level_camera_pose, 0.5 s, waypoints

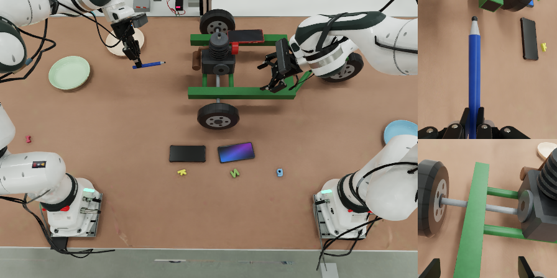R 202 831 608, -70 71 8, -7 -18 98, 89. L -295 838 688, 27 80 -53, -5 -54 -84, 12. Camera 1026, 0 92 38, 100 0 0
R551708402430571508493482598089 L426710422527580447495446416012

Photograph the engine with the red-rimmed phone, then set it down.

R565714459426567498495497600089 L426709422527580447495446416000
